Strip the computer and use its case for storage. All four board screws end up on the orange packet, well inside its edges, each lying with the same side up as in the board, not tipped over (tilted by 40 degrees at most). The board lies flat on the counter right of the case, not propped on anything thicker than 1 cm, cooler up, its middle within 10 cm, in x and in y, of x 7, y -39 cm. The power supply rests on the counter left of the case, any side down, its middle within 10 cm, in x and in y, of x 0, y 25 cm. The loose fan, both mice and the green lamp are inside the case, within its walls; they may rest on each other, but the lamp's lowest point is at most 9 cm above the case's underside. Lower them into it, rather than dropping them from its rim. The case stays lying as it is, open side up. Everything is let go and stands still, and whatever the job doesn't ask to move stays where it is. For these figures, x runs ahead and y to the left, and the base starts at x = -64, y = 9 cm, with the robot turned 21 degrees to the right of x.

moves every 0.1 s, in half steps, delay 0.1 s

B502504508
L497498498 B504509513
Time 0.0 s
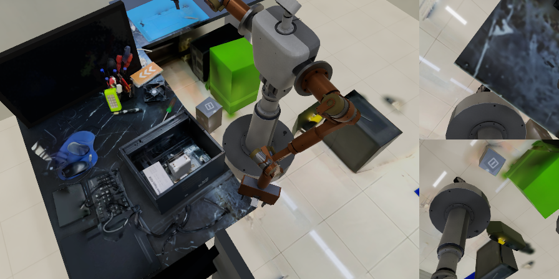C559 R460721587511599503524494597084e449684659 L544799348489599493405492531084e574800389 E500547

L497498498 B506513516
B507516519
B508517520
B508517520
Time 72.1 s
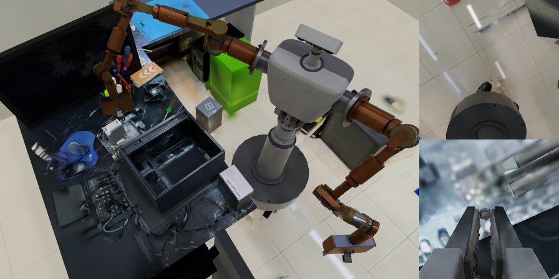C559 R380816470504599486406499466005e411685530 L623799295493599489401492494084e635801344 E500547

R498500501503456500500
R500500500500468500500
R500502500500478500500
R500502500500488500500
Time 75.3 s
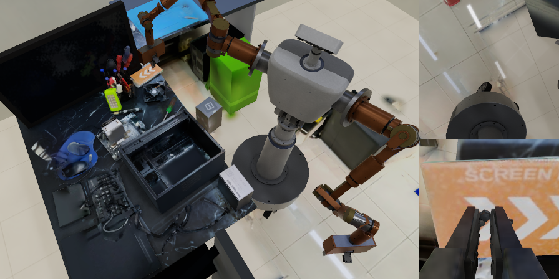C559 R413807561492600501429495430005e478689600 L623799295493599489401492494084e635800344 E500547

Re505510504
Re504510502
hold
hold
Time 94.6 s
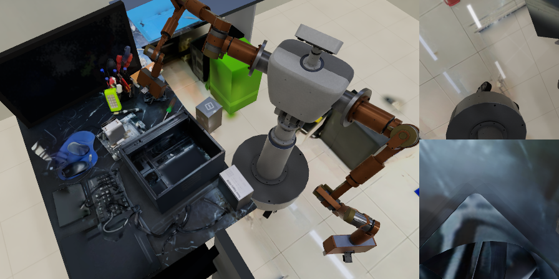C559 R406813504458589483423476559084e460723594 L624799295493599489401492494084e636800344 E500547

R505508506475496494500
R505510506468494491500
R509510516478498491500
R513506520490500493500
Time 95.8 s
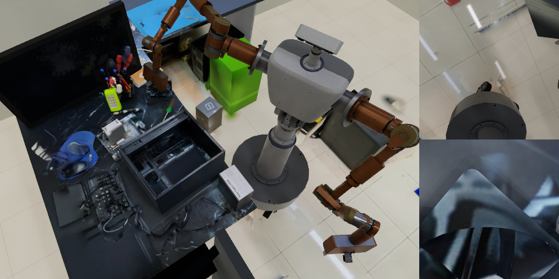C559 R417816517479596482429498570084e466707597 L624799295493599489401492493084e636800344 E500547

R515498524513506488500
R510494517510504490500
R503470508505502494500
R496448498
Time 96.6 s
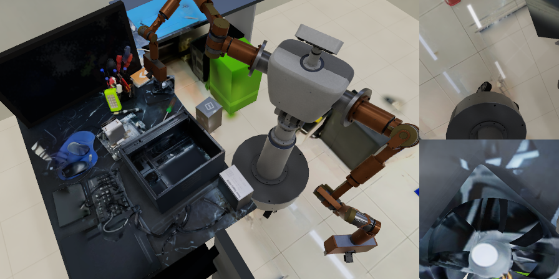C559 R422803524493598483436509576084e473698598 L625799295493599489401492493084e636800344 E500547

R556492558455538469500
R559494559453538467500
R552498556452538469495
R547504557453536470495
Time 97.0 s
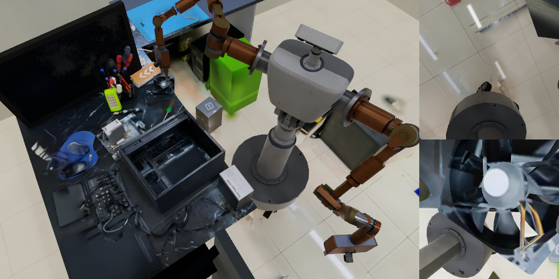C559 R434801536506587450464548580083e501709604 L624799295493599489401492493084e636800344 E500547

R531512549448536481493
R521516542444538492493
R514522539444538495493
R510526537444538495493
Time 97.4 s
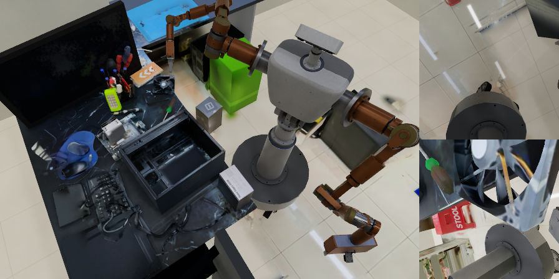C559 R441803547498559420491580559074e519728602 L624799295493599489401492493084e636800344 E500547

R506528528445534493493
R504528522446532495493
R502534509451518502493e488614451
R500544497454504509495
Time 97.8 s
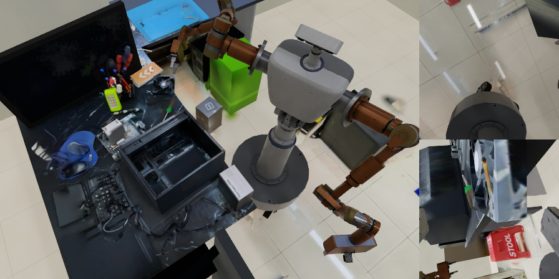C559 R443809554478523405505597523064e525751594 L624799295493599489401492493084e636800344 E500547

R496534491464500509500
R494522489476500505500
R496510495490500503500
R498502497
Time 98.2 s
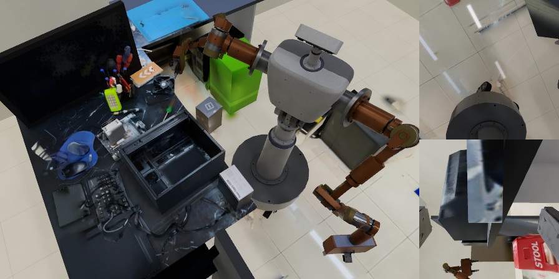C559 R442815553476500403500600500061e518768587 L623799295493599489401492494084e635800344 E500547

hold
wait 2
R498500487
R494500475
R493500468
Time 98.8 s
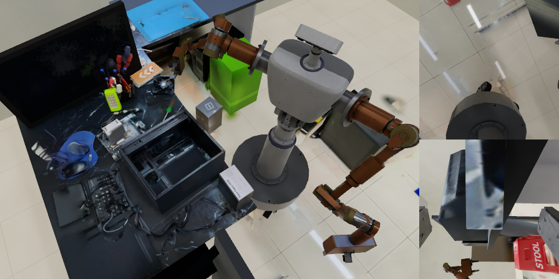C559 R442815551476500403499600500061e518769586 L623799295493599489401492494084e636800344 E500547

R492500463
R492500466
R493498470
R494500472e512516486
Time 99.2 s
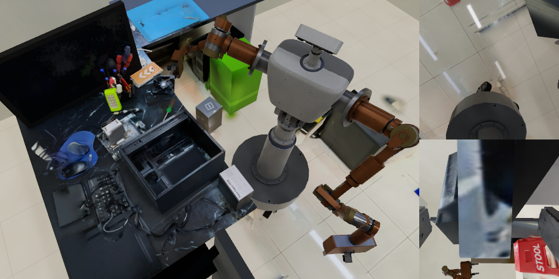C559 R440815545476500403499600500061e520770585 L623799295493599489401492494084e636800344 E500547

R495500474e511516484
R496500485500500500460
R500500497500500500460
R500500500500500500460
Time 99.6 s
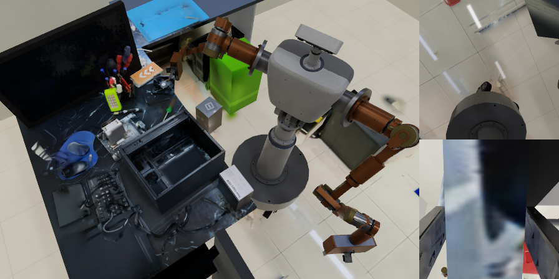C559 R439815540476500403499600500033e522772583 L623799295493599489401492494084e636800344 E500547

R500500500500500500474
R500500500500500500475
R500500500500500500475
R500500500500500500475
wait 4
R500484500
R500468500
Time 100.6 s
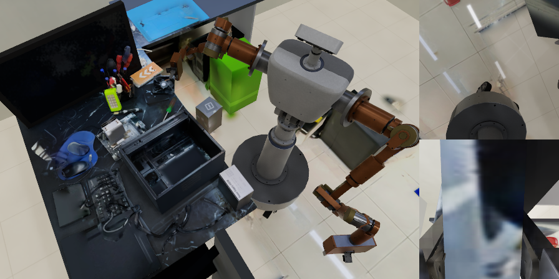C559 R439815540476500403499600500026e522771583 L623799295493599489401492494084e636800344 E500547

R500448500505496494490
R503434500509492488490
R502414496516482478490
R502398489523474468490
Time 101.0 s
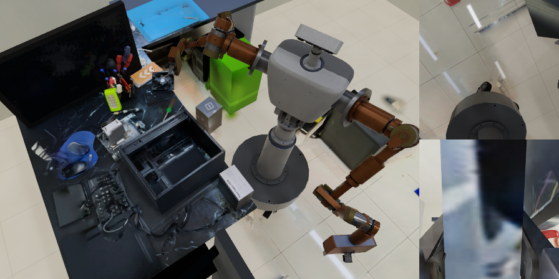C559 R439803539481506402507600505026e525762589 L623799295493599489401492494084e636800344 E500547

R498396464541480472490e489372561
R494402439556488478490e495350554
R496408425557492482490
R496414418556494485490
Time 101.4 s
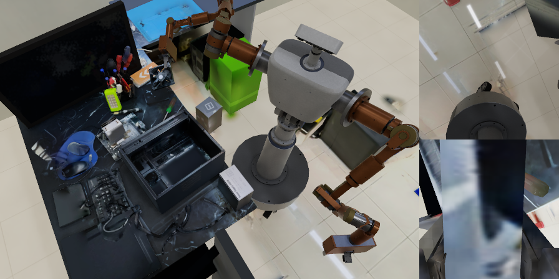C559 R438781529497540408526589538025e520733601 L623799295493599489401492494084e635800344 E500547

R494418412552496486490
R491422409549496485490
R492426406546496488490
R492428403542498489490e369340453
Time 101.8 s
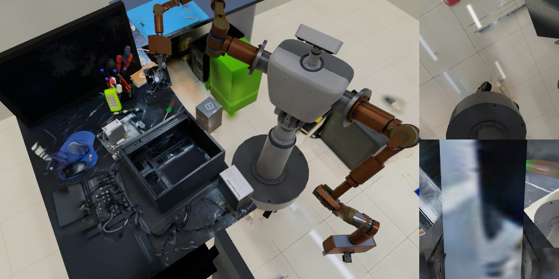C559 R436763510505571430534565568025e502694603 L623799295493599489401492494084e635800344 E500547

R492432400542500489490e365358431
R491432399542498489490
R497438397542498489490
R506446395542500489490
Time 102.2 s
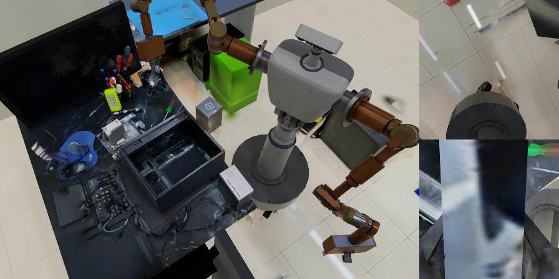C559 R433747488511588455540538583025e472665587 L623799295493599489401492494084e635800344 E500547

R520456390538502497490e361454382
R528464388532502506490e344516390
R538474388525500514490
R548482384520500520490e268694302
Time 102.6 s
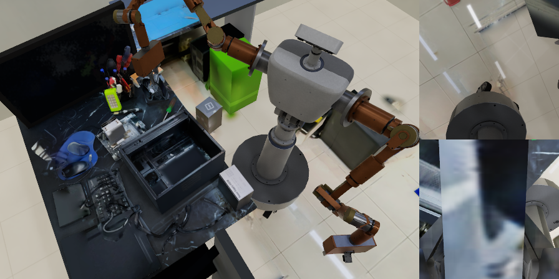C559 R438738465511597480545513588025e439660559 L623799295493599489401492494084e635800344 E500547

R557480369516498525490e329632233
R565486370515496524490
R568494381517498520490
R566494385517500520490
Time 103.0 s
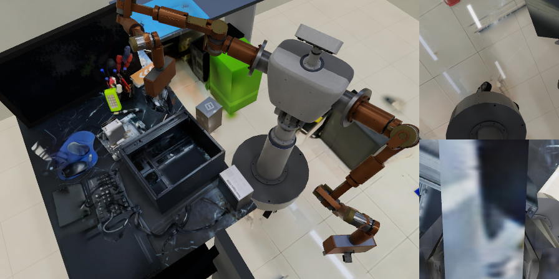C559 R449736440494600495546507589026e408687509 L623799295493599489401492494084e635800344 E500547

R566494388518500521490
R567494387520500520490
R561516399519502518490e577480342
R552538413516502518490e573482380
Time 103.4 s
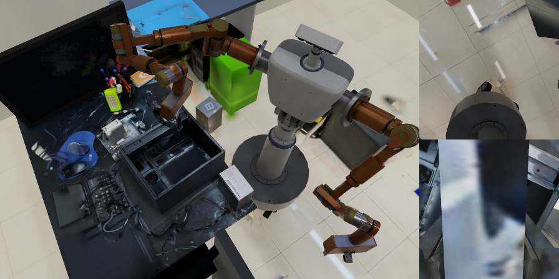C559 R463736416479597510547501588026e415692461 L624799295493599489401492493084e636800344 E500547

R528566451507500510490
R514592485
R502600499
R500600503e492534503
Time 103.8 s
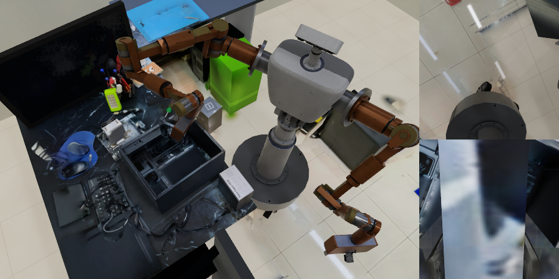C559 R468751406473595514547500588026e423695446 L625799295493599489401492493084e636800344 E500547

R500602503e494530505
R498600501
R500598503
R502598503
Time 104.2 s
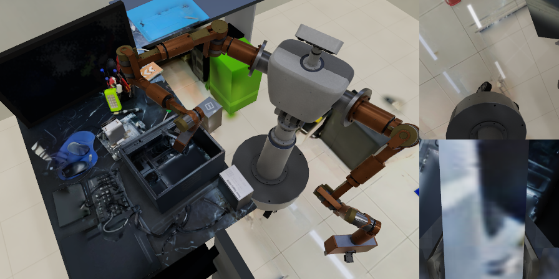C559 R468772406473595514547500588026e421704447 L625799295493599489401492493084e636800344 E500547

R501580502
R500562503
R500542503
R500532503
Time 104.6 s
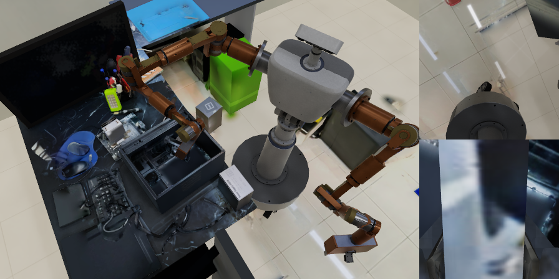C559 R468788406474595514547500588026e421713447 L625799295493599489401492493084e636800344 E500547

R500528500
R500526500
R501514502
R500504503
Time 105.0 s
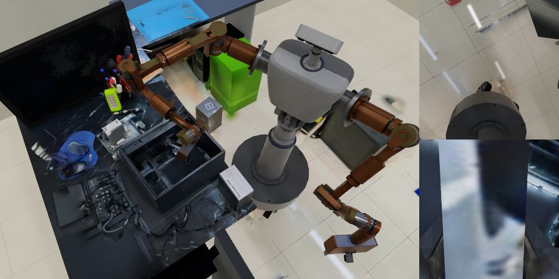C559 R468792406473595514547500588026e421716447 L625799295493599489401492493084e636800344 E500547

R498504501
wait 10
R500504500500500500525
R501504502500500500525
R500504503500500500515
